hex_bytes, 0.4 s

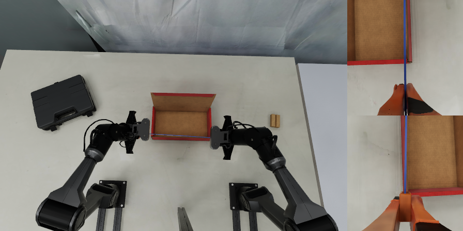R 173 796 160, -38 91 15, 6 -14 99, 10. L -136 813 181, 34 93 12, -4 14 -99, 2. Camera 971, 0 95 31, 100 0 0

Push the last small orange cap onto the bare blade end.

88280C84E7F187E7F6EB18057F97FD7F67FD802FFF
